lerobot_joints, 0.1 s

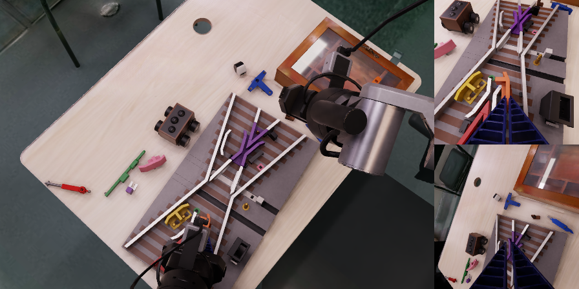R joints -18 -84 23 -119 -49 52 9, 434 -367 191, 61 -6 -79, -62 -65 -44, 10. L joints -26 22 -65 -110 -5 56 50, 306 -102 63, 53 -54 -66, -71 -71 1, 5. Camera 169 -56 1024, 29 -16 -94, -48 -88 0
{"right_j1.pos": -17.9, "right_j2.pos": -83.6, "right_j3.pos": 23.2, "right_j4.pos": -119.1, "right_j5.pos": -48.8, "right_j6.pos": 52.4, "right_j7.pos": 8.6, "right_grip.pos": 9, "left_j1.pos": -26.0, "left_j2.pos": 22.5, "left_j3.pos": -65.0, "left_j4.pos": -109.7, "left_j5.pos": -4.8, "left_j6.pos": 55.9, "left_j7.pos": 50.4, "left_grip.pos": 5}

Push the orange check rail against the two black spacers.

{"right_j1.pos": -17.9, "right_j2.pos": -83.6, "right_j3.pos": 23.2, "right_j4.pos": -119.1, "right_j5.pos": -48.8, "right_j6.pos": 52.4, "right_j7.pos": 8.6, "right_grip.pos": 10, "left_j1.pos": -25.1, "left_j2.pos": 22.1, "left_j3.pos": -65.9, "left_j4.pos": -109.6, "left_j5.pos": -6.0, "left_j6.pos": 55.8, "left_j7.pos": 50.2, "left_grip.pos": 0}
